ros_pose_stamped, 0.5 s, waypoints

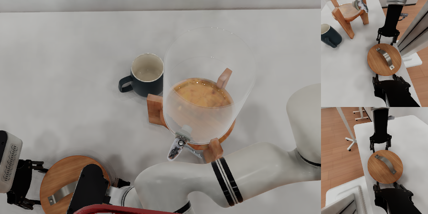R 193 96 33, 15 35 -93, 93 -37 1, 59. L 238 252 33, -5 -38 -92, -98 18 -2, 59. Camera 104 -4 770, 38 -3 -93, -8 -100 0
right_pose: {position: {x: 0.1933, y: 0.0961, z: 0.0329}, orientation: {x: -0.811, y: -0.553, z: -0.160, w: 0.104}}
right_gripper: {position: 0.0594}
left_pose: {position: {x: 0.2383, y: 0.2519, z: 0.0334}, orientation: {x: 0.624, y: -0.756, z: 0.134, w: 0.144}}
left_gripper: {position: 0.0594}

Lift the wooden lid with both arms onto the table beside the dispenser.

right_pose: {position: {x: 0.1928, y: 0.0986, z: 0.0313}, orientation: {x: -0.812, y: -0.552, z: -0.160, w: 0.104}}
left_pose: {position: {x: 0.2376, y: 0.2510, z: 0.0299}, orientation: {x: 0.623, y: -0.757, z: 0.134, w: 0.145}}
